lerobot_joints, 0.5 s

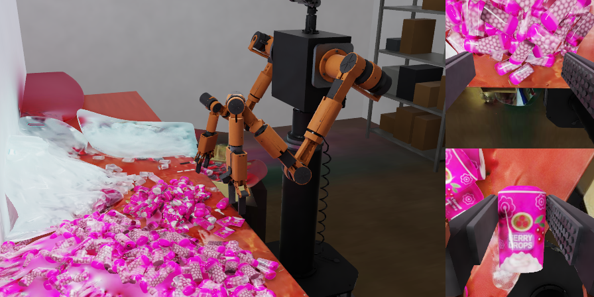R joints 115 -78 -112 -103 4 119 78, 345 -319 70, 14 -24 -96, -87 -50 0, 40. L joints -120 -88 105 -109 -12 139 -20, 458 402 235, -1 3 -100, -1 -100 -3, 73. Camera 948 1616 910, -32 -88 -34, -94 34 0
{"right_j1.pos": 115.3, "right_j2.pos": -77.9, "right_j3.pos": -111.8, "right_j4.pos": -102.9, "right_j5.pos": 4.4, "right_j6.pos": 119.3, "right_j7.pos": 78.5, "right_grip.pos": 56, "left_j1.pos": -120.2, "left_j2.pos": -87.9, "left_j3.pos": 104.6, "left_j4.pos": -109.4, "left_j5.pos": -11.6, "left_j6.pos": 138.8, "left_j7.pos": -19.6, "left_grip.pos": 100}

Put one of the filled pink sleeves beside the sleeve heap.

{"right_j1.pos": 113.9, "right_j2.pos": -77.1, "right_j3.pos": -111.8, "right_j4.pos": -99.7, "right_j5.pos": 5.2, "right_j6.pos": 114.4, "right_j7.pos": 78.7, "right_grip.pos": 39, "left_j1.pos": -120.0, "left_j2.pos": -88.1, "left_j3.pos": 104.7, "left_j4.pos": -109.5, "left_j5.pos": -11.5, "left_j6.pos": 138.6, "left_j7.pos": -19.7, "left_grip.pos": 100}
